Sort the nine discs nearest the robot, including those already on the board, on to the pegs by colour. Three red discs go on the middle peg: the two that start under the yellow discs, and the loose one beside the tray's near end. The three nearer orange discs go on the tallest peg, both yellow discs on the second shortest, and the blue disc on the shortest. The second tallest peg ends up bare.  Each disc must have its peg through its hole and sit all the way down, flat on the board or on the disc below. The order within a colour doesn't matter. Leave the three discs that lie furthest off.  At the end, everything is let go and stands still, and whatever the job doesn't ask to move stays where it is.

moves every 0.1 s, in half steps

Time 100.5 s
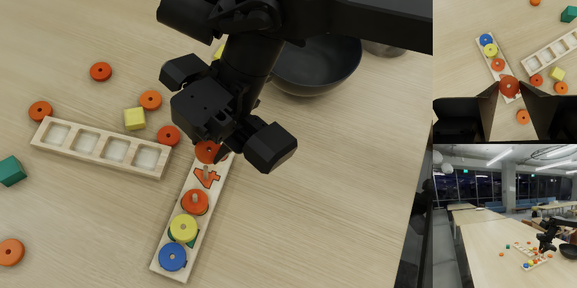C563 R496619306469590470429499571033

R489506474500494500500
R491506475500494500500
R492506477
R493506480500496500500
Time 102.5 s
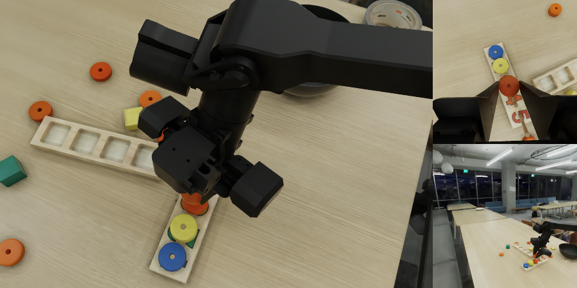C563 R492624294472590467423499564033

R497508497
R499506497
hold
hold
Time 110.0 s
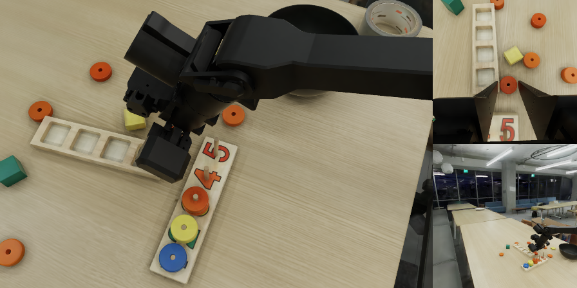C563 R480632321456588516532499595037

hold
hold
hold
R501504503500500500494
R501506503500500500494
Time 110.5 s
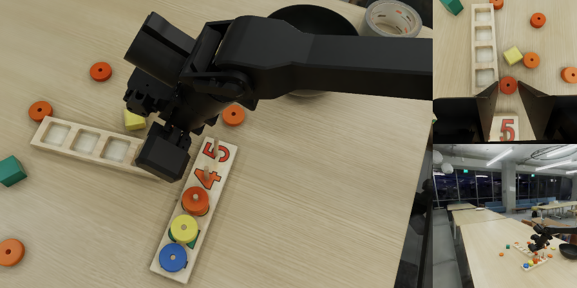C563 R480632322456588516532499595031

R502510501500500500489
R502508501500500500489
R502508501500500500494
R500506500500500500496
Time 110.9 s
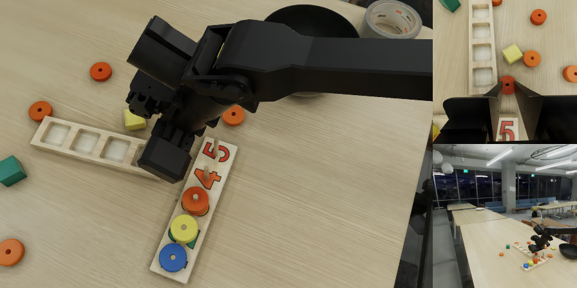C563 R481634322456588516533499595019

R500510500500500500490
R500508500500500500494
R500510500498500499506
R500510500
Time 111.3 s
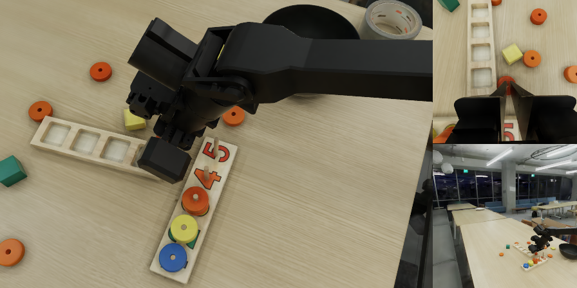C563 R480635322455588517533499594006

R500510500
R503514499
R500500500
R500500500500500500500
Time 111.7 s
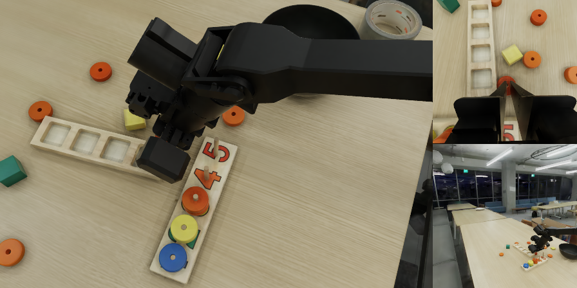C563 R480635322455588517533499594006

R500504500
R503506499
R503506499
R503508499
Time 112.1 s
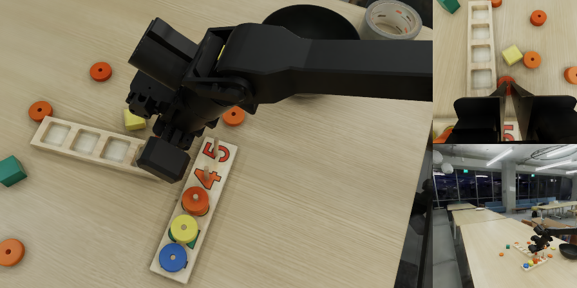C563 R480635322454587517533499594006

R503508499500500496500
R500506506
R499506513
R499506513
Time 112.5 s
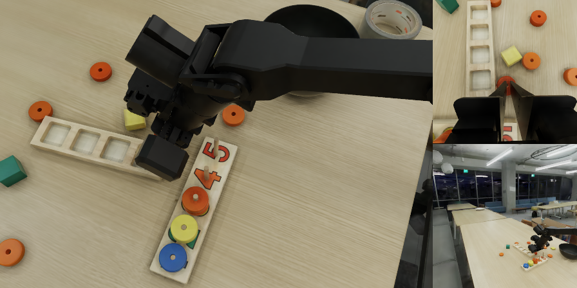C563 R479635323455588516532499595006

R501506513
R502506512
R501506513
R502506512
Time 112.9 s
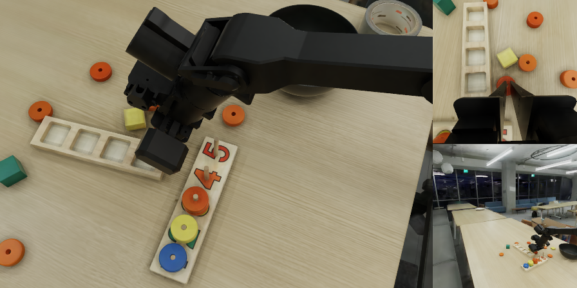C563 R479635325455588516532499595006

R501506509
R501506509
R501504509
R502506510
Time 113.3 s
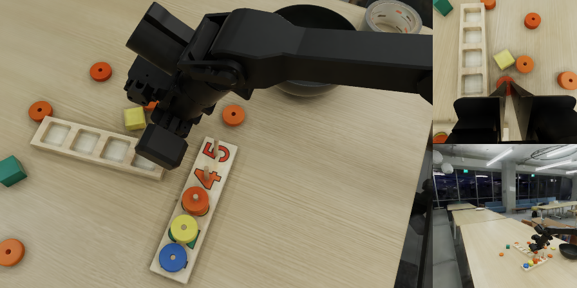C563 R479635327455588516532499595006

R501506507
R502496505
R502488501
R502490501
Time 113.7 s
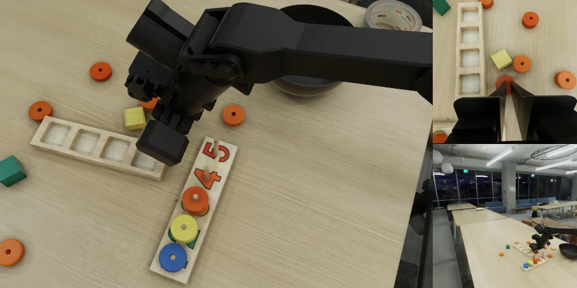C563 R480634328456588516533499595006

R500494500
hold
hold
R500500500500500500540
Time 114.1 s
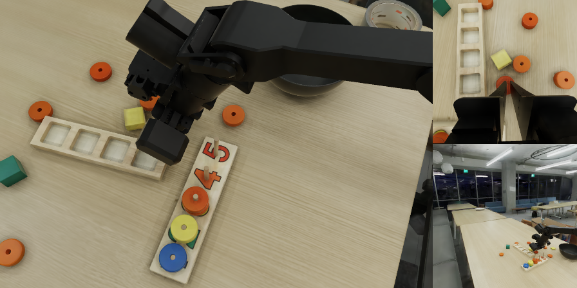C563 R480634328456588516533499595014

R500498500500500500540
R500492500500498500527
R500484500500498500505
R502484496501498503500
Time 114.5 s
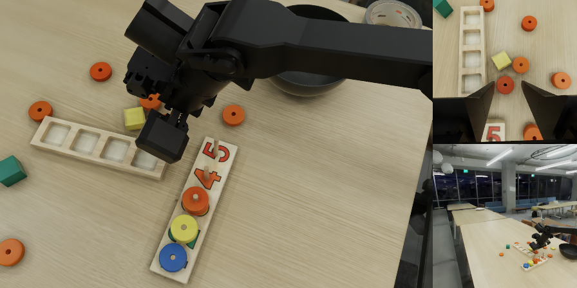C563 R480632328456588516532499595048

R503484493501496503500
R502492494
R501496498
hold
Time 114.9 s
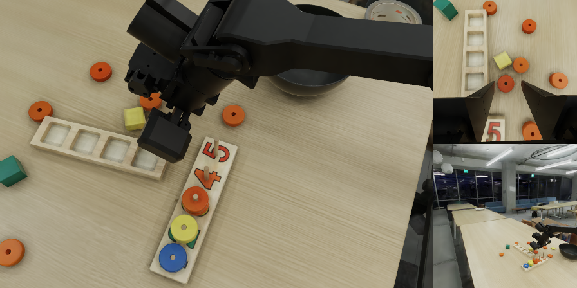C563 R480630328455588516530499595048

hold
R498504499
R499510497
R499512497
R499512497
R499508497
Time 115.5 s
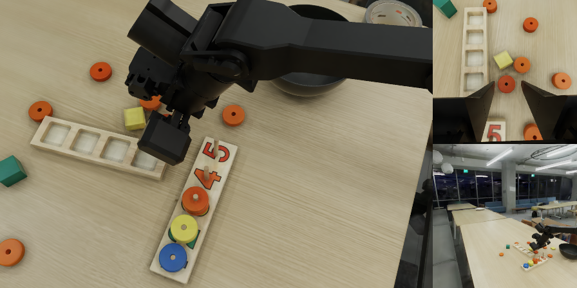C563 R480632327455588516530499595048

R499508497
R500510500
R500512500
R500512500
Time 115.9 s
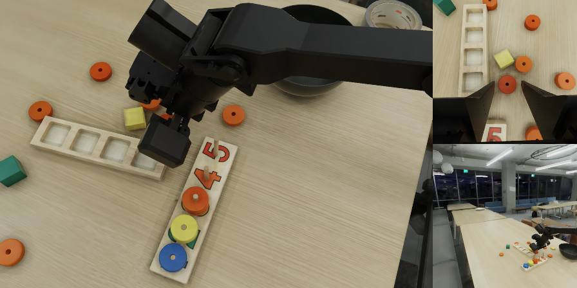C563 R480634327455588515530499595048

R500512500
R500512500
R500510500
R501510498
